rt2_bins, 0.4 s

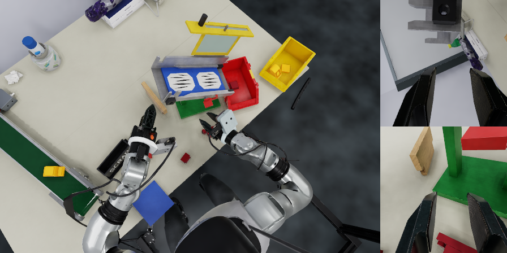R 288 -211 90, 94 16 -30, 11 -98 -16, 31. L 365 -70 226, 68 -69 -24, 12 43 -89, 33. Camera 136 -33 823, 21 -16 -96, -60 -80 0

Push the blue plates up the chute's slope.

0 114 97 139 138 137 126 255 128 128 128 128 128 128 150
